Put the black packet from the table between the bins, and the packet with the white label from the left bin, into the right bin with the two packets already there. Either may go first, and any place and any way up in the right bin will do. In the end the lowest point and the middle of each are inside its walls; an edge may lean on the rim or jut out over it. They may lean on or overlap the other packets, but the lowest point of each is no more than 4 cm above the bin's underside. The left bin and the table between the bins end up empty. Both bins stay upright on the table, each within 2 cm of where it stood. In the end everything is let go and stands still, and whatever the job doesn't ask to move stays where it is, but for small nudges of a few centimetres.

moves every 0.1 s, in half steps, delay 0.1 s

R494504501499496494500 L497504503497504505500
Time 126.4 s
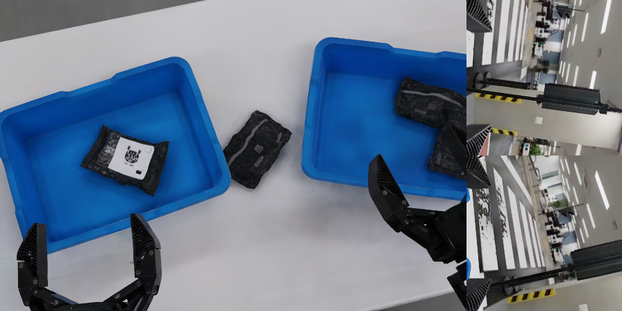C572 R551698321457502590588523541105e601689181 L459688297492488599599486507104e467690148

R487510503501492486500 L494510507493508513500
R472518508502480472500e567488548 L482518517486516526500e395494510
R459530509499472459500e581484567 L476526523480524536500e367486518
R452536512501468451500 L473528529478530546500
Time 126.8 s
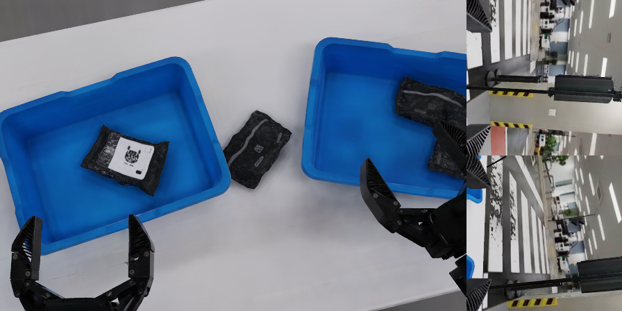C572 R547701322450509586586510550105e608687187 L458693299502497600600499498104e456689149

R446534511501464449500 L473530529475530548500
R448538513501464447500 L467532530475530550500
R450538514502464445500 L469532530475532550500
R448540513501462447500 L466536532473532549500
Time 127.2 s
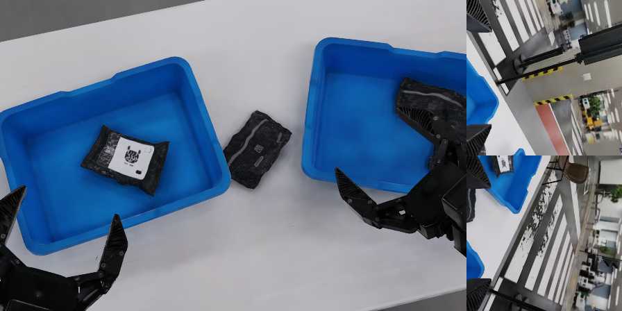C572 R537710324438532571569479570105e620684205 L453701304522520595591530472104e432684158

R450538514501464447500 L469538530473530549500
R452542514501464447500 L473540529475530550500
R450542512501462447500 L476544527473532549500
R456546515502464445500 L474546527473532549500
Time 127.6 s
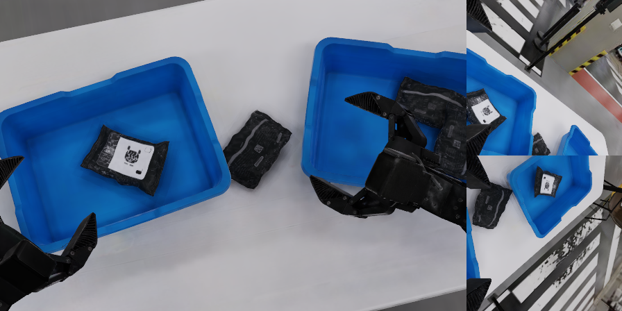C572 R528719326438557554535458584105e622678228 L447710309531549582567550445104e415675173

R456546513502464445500 L474544527473532549500
R459548511500464445500 L476548523471532549500
R459548511499464447500 L476546525473532547500
R462550512501464447500 L476548523473532547500
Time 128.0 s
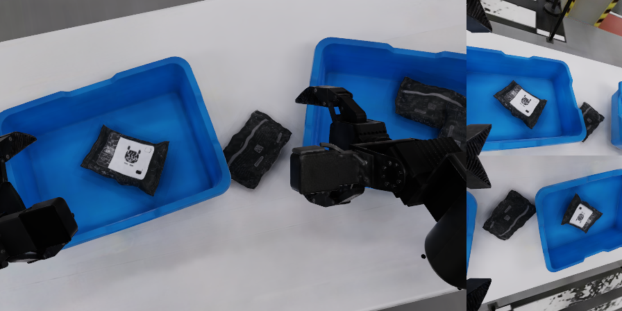C572 R520730328453579539494452588105e612672249 L442720314526575562531554422104e408667191

R466554513502464445500 L479550522473532547500
R469556512502464445500 L483550521473532547500
R471556512502464445500 L482550518471530549500
R479554512501468449500 L486548515474528545500
